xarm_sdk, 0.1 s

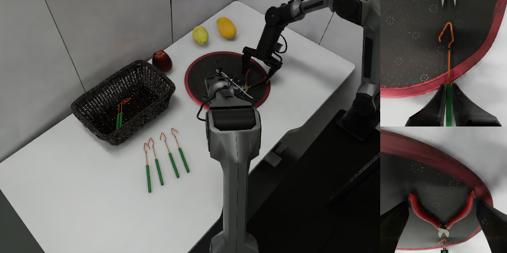R 351 -258 20, -6 34 -94, -99 -16 1, 87. L 316 -51 20, 4 -33 -94, -99 -16 1, 7. Camera -14 451 839, 38 -39 -84, -71 -71 1
right.set_servo_cartesian([351.4, -257.7, 19.7, 179.5, 20.1, -80.8])
right.set_gripper_position(742)
left.set_servo_cartesian([316.3, -51.1, 20.5, 179.5, -19.2, -80.6])
left.set_gripper_position(58)

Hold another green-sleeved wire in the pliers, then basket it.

right.set_servo_cartesian([351.5, -257.9, 19.6, 179.5, 20.1, -80.8])
right.set_gripper_position(750)
left.set_servo_cartesian([316.2, -65.4, 24.7, 179.1, -19.2, -80.7])
left.set_gripper_position(0)
